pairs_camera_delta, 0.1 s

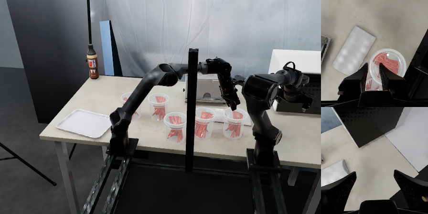R 574 -12 1265, 38 47 80, 76 34 -56, 100. L 338 -5 1367, 32 76 56, 29 49 -82, 30. Camera 836, 0 -86 -52

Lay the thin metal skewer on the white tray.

R: position x=+0 y=+0 z=+0 rotation rx=+0.1 ry=+0.0 rz=+0.0 | L: position x=-3 y=-51 z=+17 rotation rx=+1.9 ry=+3.7 rz=-3.1 grip=+1
